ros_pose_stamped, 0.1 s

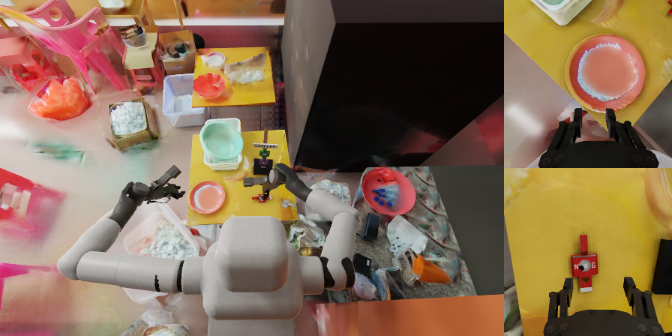R 457 -61 99, 14 26 -96, 99 2 16, 64. L 425 336 206, 40 -41 -82, -72 -70 0, 30. Camera -83 4 1414, 46 -1 -89, -2 -100 0
right_pose: {position: {x: 0.4574, y: -0.0613, z: 0.0995}, orientation: {x: -0.683, y: -0.715, z: -0.144, w: 0.037}}
right_gripper: {position: 0.0635}
left_pose: {position: {x: 0.4246, y: 0.3357, z: 0.2057}, orientation: {x: 0.878, y: -0.372, z: 0.277, w: 0.119}}
left_gripper: {position: 0.0299}

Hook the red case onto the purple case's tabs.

right_pose: {position: {x: 0.4525, y: -0.0582, z: 0.0844}, orientation: {x: -0.691, y: -0.722, z: -0.031, w: 0.008}}
right_gripper: {position: 0.0644}
left_pose: {position: {x: 0.4247, y: 0.3359, z: 0.2056}, orientation: {x: 0.878, y: -0.372, z: 0.277, w: 0.119}}
left_gripper: {position: 0.0298}
